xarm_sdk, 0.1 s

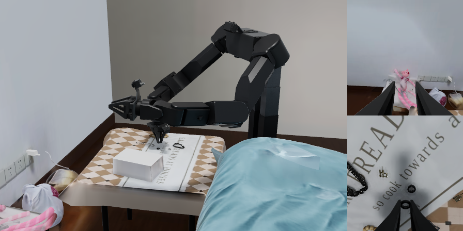R 432 -39 42, -2 1 -100, 99 11 -2, 14. L 711 299 360, 87 -50 5, -50 -87 0, 29. Camera 977 1693 832, -32 -88 -34, -94 34 0
right.set_servo_cartesian([432.1, -38.7, 41.6, -178.8, -0.7, 96.3])
right.set_gripper_position(115)
left.set_servo_cartesian([711.3, 299.0, 359.7, 2.3, -87.2, 147.9])
left.set_gripper_position(250)

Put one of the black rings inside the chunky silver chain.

right.set_servo_cartesian([399.3, -34.3, 47.6, -180.2, 0.5, 98.3])
right.set_gripper_position(102)
left.set_servo_cartesian([711.3, 298.9, 359.8, 2.3, -87.1, 147.8])
left.set_gripper_position(255)
